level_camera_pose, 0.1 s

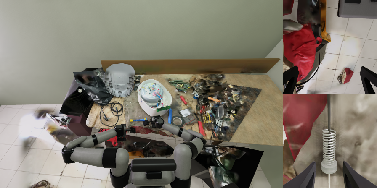R 126 1116 518, -1 100 3, -20 -3 98, 38. L -151 1044 395, -2 100 -2, 6 -2 -100, 89. Camera 1135, 0 78 63, 100 0 0
R532779379499600503480497598038 L462761349498600498506498400089

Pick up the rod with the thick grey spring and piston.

R531779380499600503479497598000
